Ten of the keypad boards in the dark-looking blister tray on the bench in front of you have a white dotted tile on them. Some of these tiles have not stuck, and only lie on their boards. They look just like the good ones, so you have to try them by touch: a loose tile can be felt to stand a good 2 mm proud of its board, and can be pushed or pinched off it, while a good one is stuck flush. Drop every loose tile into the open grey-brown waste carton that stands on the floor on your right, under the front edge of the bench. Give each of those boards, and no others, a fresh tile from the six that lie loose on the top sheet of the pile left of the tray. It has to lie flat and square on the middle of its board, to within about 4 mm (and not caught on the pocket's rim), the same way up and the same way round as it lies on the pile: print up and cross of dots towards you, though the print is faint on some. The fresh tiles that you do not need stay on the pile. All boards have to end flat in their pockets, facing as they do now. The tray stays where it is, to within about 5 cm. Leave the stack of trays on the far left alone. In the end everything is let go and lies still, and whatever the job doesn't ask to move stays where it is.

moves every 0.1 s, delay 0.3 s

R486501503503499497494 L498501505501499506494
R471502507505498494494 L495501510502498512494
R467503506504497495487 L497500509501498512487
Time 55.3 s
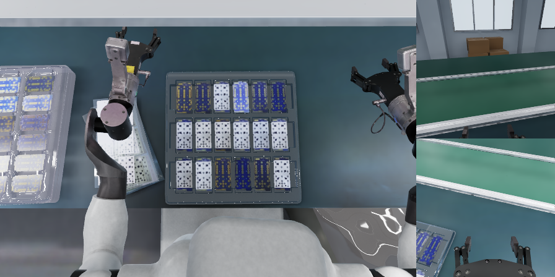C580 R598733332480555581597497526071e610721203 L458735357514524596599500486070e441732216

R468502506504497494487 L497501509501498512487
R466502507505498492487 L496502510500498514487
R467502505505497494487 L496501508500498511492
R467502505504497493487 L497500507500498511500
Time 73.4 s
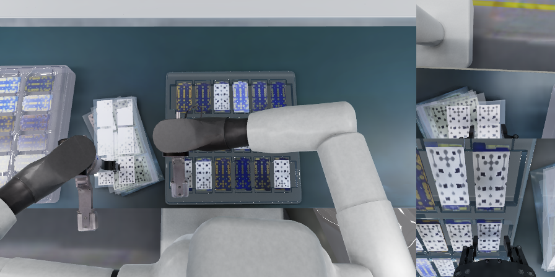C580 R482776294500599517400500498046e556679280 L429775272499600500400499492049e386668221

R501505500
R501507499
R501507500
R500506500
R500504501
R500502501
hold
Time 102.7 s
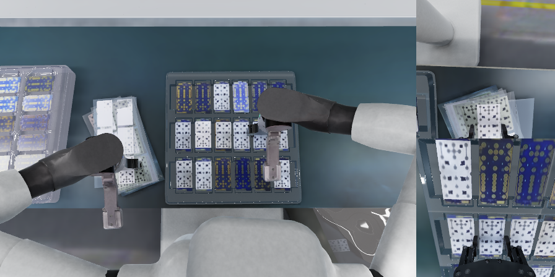C580 R537780298499600499400499497047e603674275 L444775274500600500400499492049e390664237

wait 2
R500500501501501500494
R500500501501501500494
R500500499500500500492
R501500499500500500494
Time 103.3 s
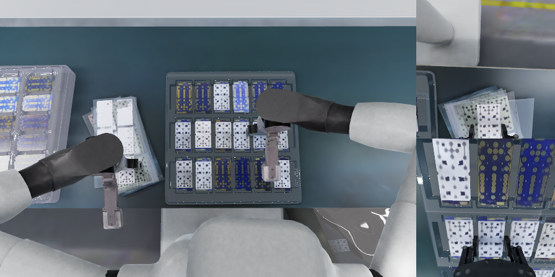C580 R538780298500600500400500497046e602673276 L444775274500600500400499492049e390664237

hold
hold
hold
hold
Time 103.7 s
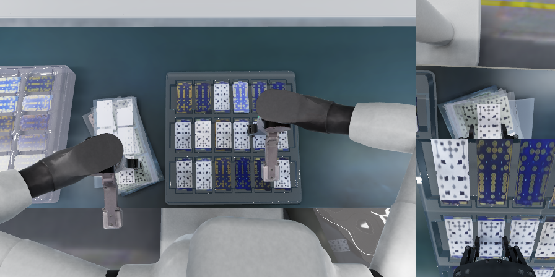C580 R538780298500600500400500498039e602673276 L444775274500600500400499492049e390664237

R500495500500500500510
R500490500500500500510
R487491501500500500507
R477494502
R477496501
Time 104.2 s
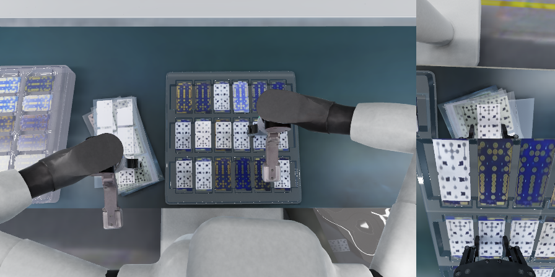C580 R538778298500600500400500498046e601673276 L444775274500600500400499492049e390664237

R482500500
R484503500
R486503500e484498506
R488502500e486496506
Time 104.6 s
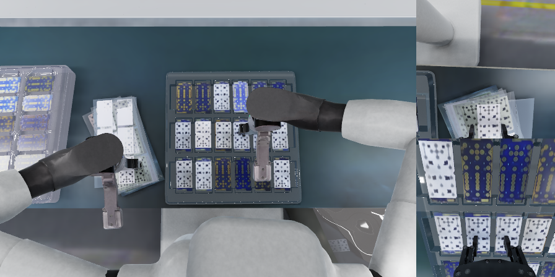C580 R530777298500600500400500498046e597672278 L444775274500600500400499492049e390664237

R491501502
R492501501
R494501500
R496504500
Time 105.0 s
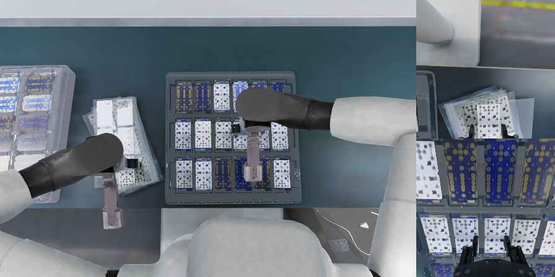C580 R525778298500600500400500498046e592672280 L444775274500600500400499492049e390664237

R498506500
R499506500
R499503499
Re496497502
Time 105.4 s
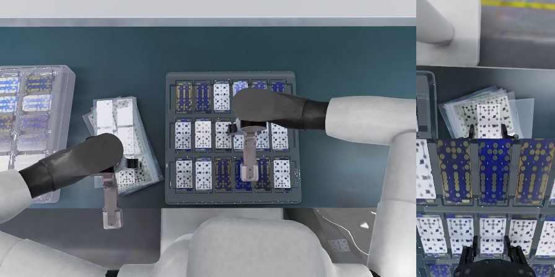C580 R524779298500600500400500498046e591673280 L444775274500600500400499492049e390664237

Re496496502
hold
hold
hold
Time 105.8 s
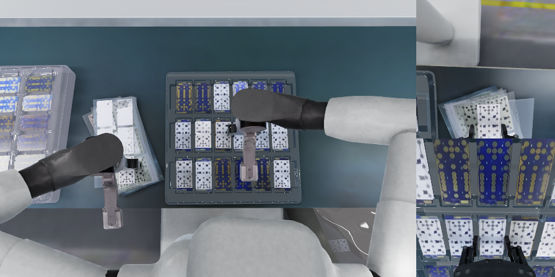C580 R524780298500600500400500498046e590673281 L444775274500600500400499492049e390664237

R500498499
R500495499
R499494500
R498495502
R498499501
R499502501
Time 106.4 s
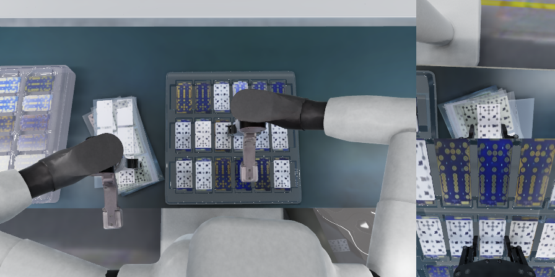C580 R524779298500600500400500498047e590672281 L444775274500600500400499492049e390664237

R499504501
R499505500
R499503500
Re496496502
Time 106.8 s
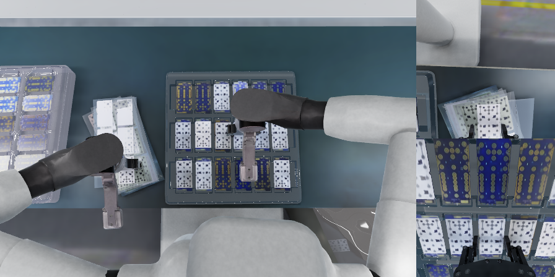C580 R524779298500600500400500498047e590672281 L444775274500600500400499492049e390664237

hold
hold
hold
hold
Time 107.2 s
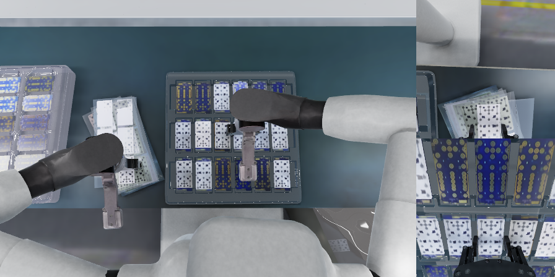C580 R523780299500600500400500498047e589672281 L444775274500600500400499492049e390664237

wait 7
R501498499
R501495499
R501495499
R502496501
R501499501
R501502501
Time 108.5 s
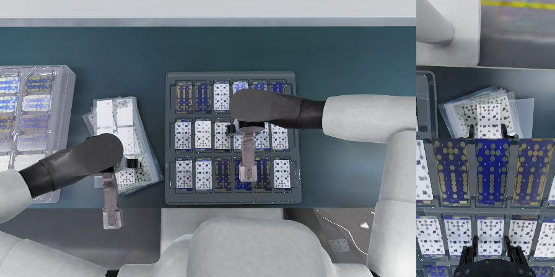C580 R523779298500600500400500497047e589671281 L444775274500600500400499492049e390664237

R500504501
R500505501
R500503500
hold
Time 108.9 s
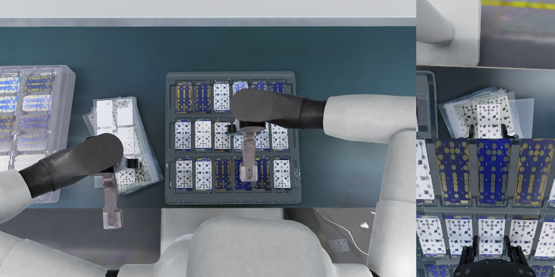C580 R524779298500600500400500498047e589671281 L444775274500600500400499492049e390664237

hold
hold
hold
R499498501
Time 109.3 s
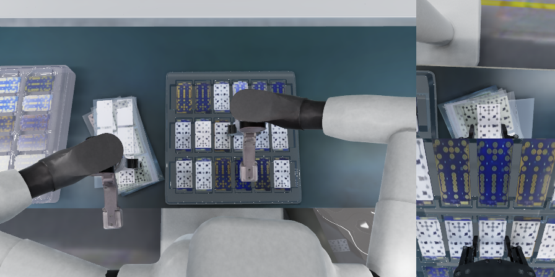C580 R524780298500600500400500498047e589672281 L444775274500600500400499492049e390664237

hold
hold
hold
hold
R500500500500500500494
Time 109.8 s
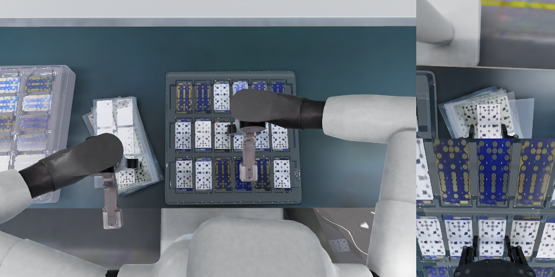C580 R524780298500600500400500498047e589672281 L444775274500600500400499492049e390664237

R500500500500500500494
R500500500500500500492
R500501500500500500494
hold
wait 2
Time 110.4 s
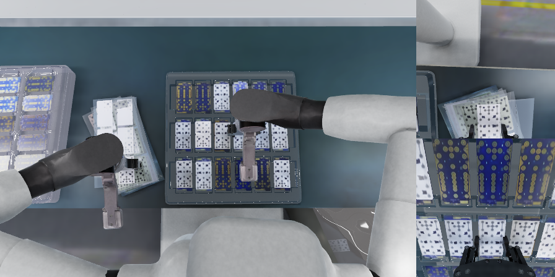C580 R524780298500600500400500498039e589671281 L444775274500600500400499492049e390664237

hold
R500495500500500500510
R500489500500500500510
R488490500500501500507
R478494501
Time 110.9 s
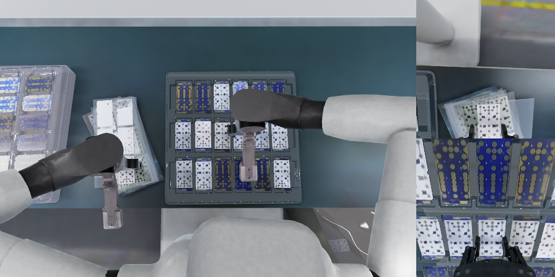C580 R524780298500600500400500498040e589671281 L444775274500600500400499492049e390664237

R478497500
R483500500
R485502501500501500500
R486502500
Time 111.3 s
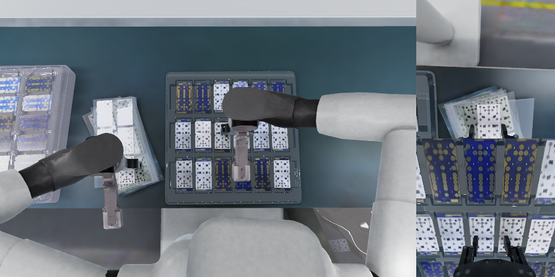C580 R518777298500600500400500498046e585671282 L444775274500600500400499492049e390664237

R489501500
R491501500
R492501500e490498502
R495501500e492497501
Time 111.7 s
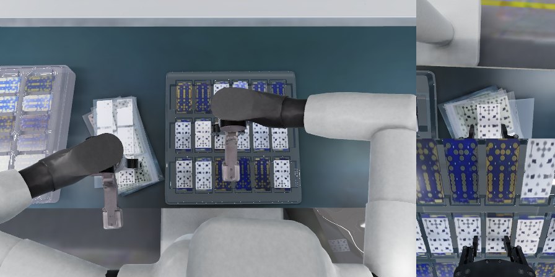C580 R512778298500600500400500499046e580672283 L444775274500600500400499492049e390664237

R499503501
R500505501
R500505500
R500503500
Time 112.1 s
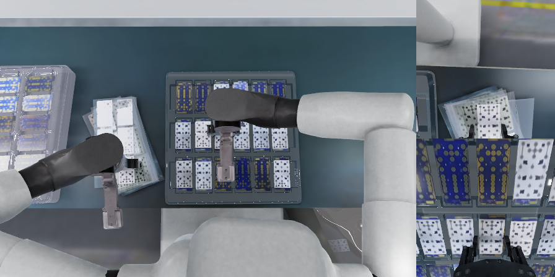C580 R510779298500600500400500499046e577672283 L444775274500600500400499492049e390664237

hold
hold
hold
R500500500500500500494
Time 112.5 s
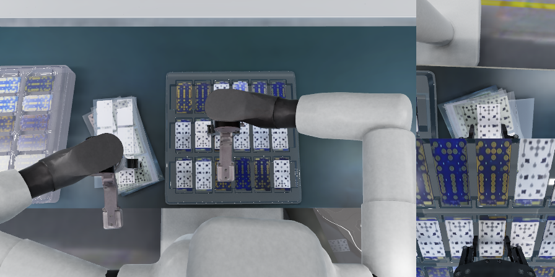C580 R510780298500600500400500499046e577673283 L444775274500600500400499492049e390664237

R500500500500501500494
R500500500500500500492
R500500499500500500494
R500500499500500500494
R500500500500500500495
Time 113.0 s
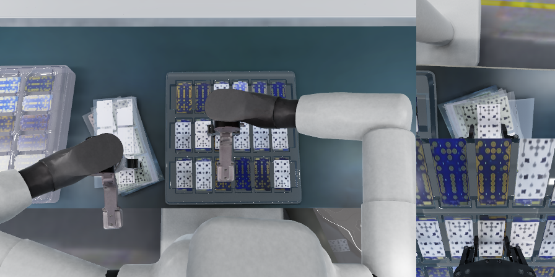C580 R510780298500600500400500500043e577673283 L444775274500600500400499492049e390664237

R500497500500500500504 L499503500
R500493500 L499506500500499500500
R504484500 L499508500
R507479501 L499508499
R506484503 L499506499
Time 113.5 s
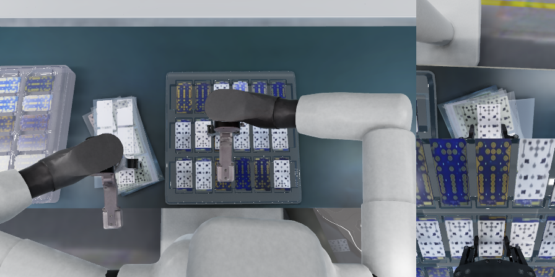C580 R510779298500600500400500499043e578672283 L444776274500600500400500491049e390664237

R508489503 L499504499
R511491501 L499503500e499504497
R511492501 L499502500e499504497
R509493501e505488500 L499502500
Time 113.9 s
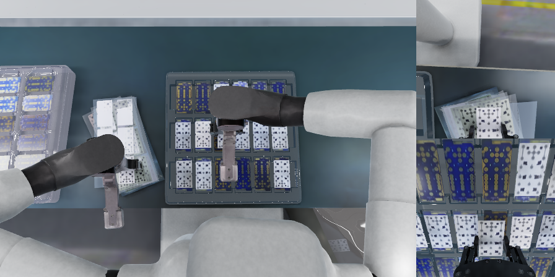C580 R513773298500600500400500499043e581668283 L443778274500600500400500491049e391665238

R508494501e503487500
R509495502
R508496501 L500501501
R507496501
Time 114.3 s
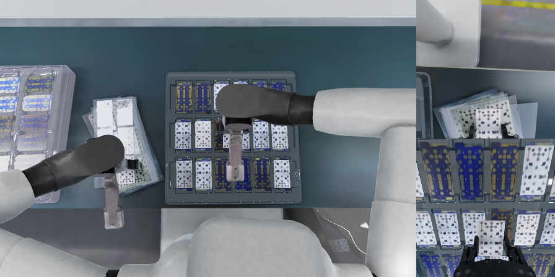C580 R516771298500600500400500499043e584665283 L443779274499600500400499491049e391666238

R506496501 L500501501
R504498501
hold
hold
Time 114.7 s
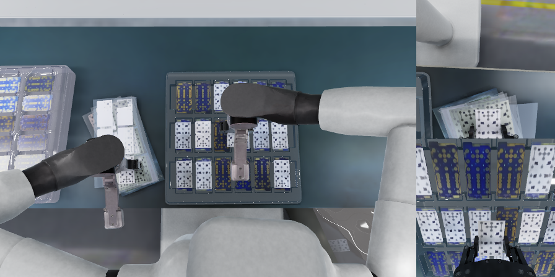C580 R519769298500600500400500499043e586663283 L443779274500600500400499491049e391666238

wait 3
R514499495 L500501500501500499494
R528498491500501499500 L500500500501500499494
R531498491 L500500500500499500487
R530497491499504500500 L500501500500500500487
R533497490498507500500 L500501500500500500487
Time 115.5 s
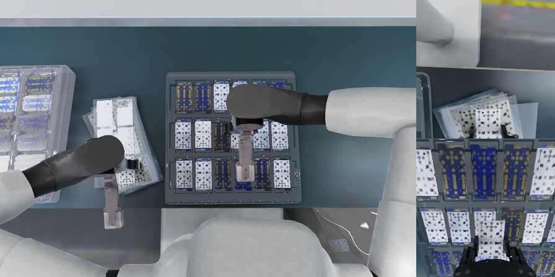C580 R525769296500600500400500500043e591662281 L443779274500600500400500492046e390666238

R531498491498508499500 L500501500500500500494
R530498490498508499500 L500497500500500500494
R533497489498508499500 L500494500500500500494
R532498490499507499500 L500492500500499500504
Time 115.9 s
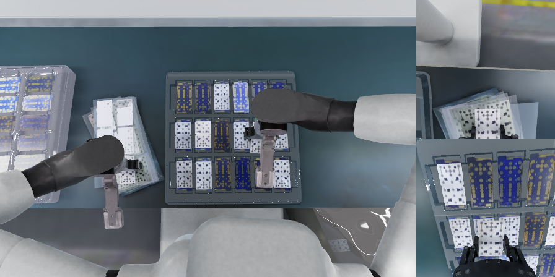C580 R537768292501600498400501508043e602659277 L443779274500600500400500492042e390666237

R531498490499507499500 L507490503
R532498488498508499500 L514487507
R530498489498507500500 L516487509501501500500
R530498488498507500500 L518490510
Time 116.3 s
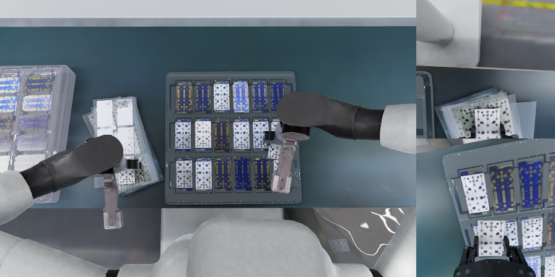C580 R550767288501600495402502518043e613658271 L444777274500600500400500490042e391666238

R531498486498508499500 L520492509
R529498486498507499500 L518493509500501500500
R529499485499507499500e524504472 L518496510
R530499483498508499500e525506467 L520498511
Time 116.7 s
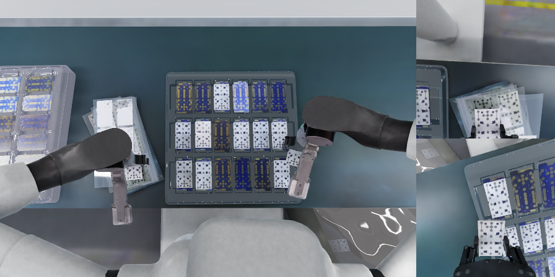C580 R563766283501600492404503528043e623657262 L451773277500600500400500491042e393665243

R526499482498508500500 L518498509500501500500
R526499483498507500500 L518499508
R528500479498508499500 L519500509
R526500481498507499500 L518501508
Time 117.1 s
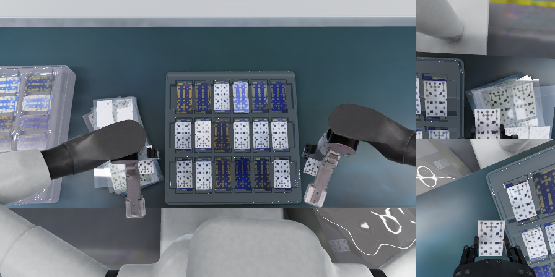C580 R574766276501599490407505538043e632658250 L459772281500600500400500492042e397666250

R524500479498507499500 L518501508500501500500
R526500478498508499500e514509458 L520500508
R524500478498508500500e512509459 L519500508
R523501477498508500500 L519500508
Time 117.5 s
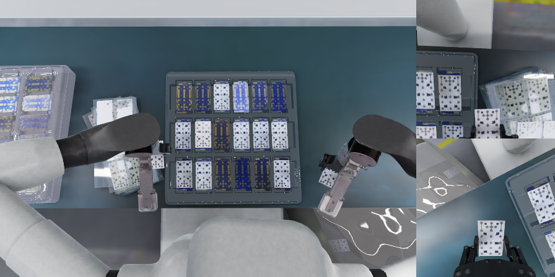C580 R584766269501599487411507545043e638658238 L465772284500600500400500492042e401667256

R524501475498508499500 L519500509
R522501477498507499500 L518500508500501500500
R521501476498507500500 L518500508
R523501474498508500500 L520501508e519497516
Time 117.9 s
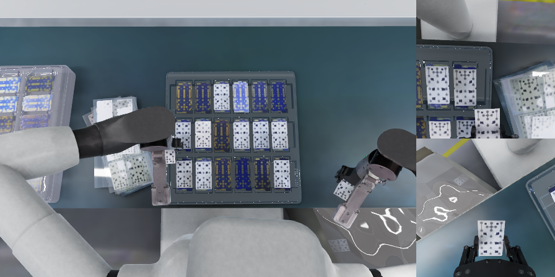C580 R594766260500599484416509554043e642661222 L473772287500600500400500493042e407668263

R522501475498508499500 L519500508e519495515
R522501475498508499500 L517499510
R523501474498508499500e495491470 L518500510501501500500
R522501477498507499500e495487477 L518500509
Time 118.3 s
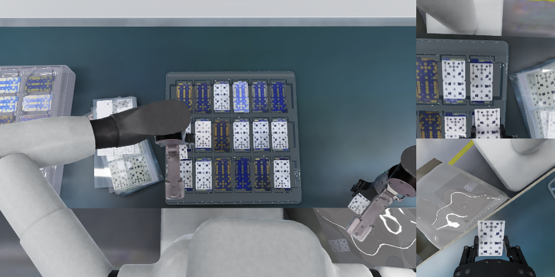C580 R604767249499598482423511563043e643661204 L482772291500600499400500494042e415669269

R524501474497507499500 L518501507
R524501474497508499500 L519500508e521497512
R522501477498507499500 L517500507e520495511
R514501487499504499500e497487494 L509499507
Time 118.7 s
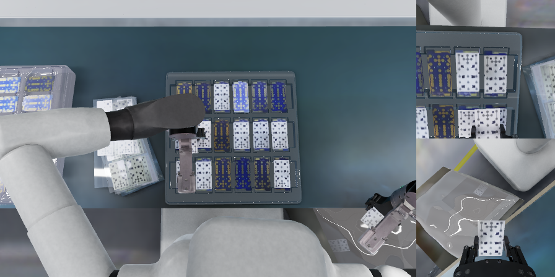C580 R613767239498598479430513570043e641659193 L489772295500600500400500495042e422669274

R512501490499504499500e499485499 L507500505
R513501487499504499500 L508500504500501501500
R512500487499504499500 L508500503
R510500491499503499500 L507500502
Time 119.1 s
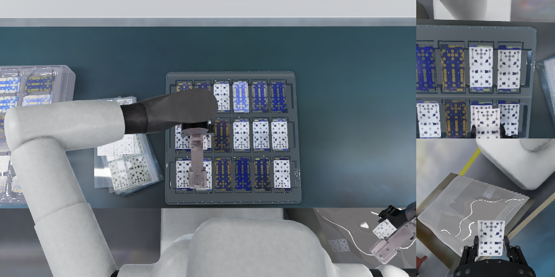C580 R619767233497597478435515575043e638656186 L494773297500600500400500495042e427668277

R509500494e500489503 L505500502e509493504
R508500494499502500500e500488505 L505500502e509492504
R508500492 L503499504
R506501494499502499500 L503500502
